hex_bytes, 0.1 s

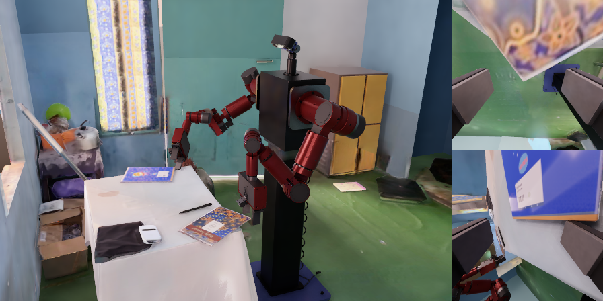R -236 693 1737, -18 59 -79, 13 81 57, 78. L 92 724 1288, 0 100 0, -35 0 94, 78. Camera 740, 0 34 94, 100 0 0

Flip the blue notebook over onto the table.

8148097FD800800800000800800800800800800013
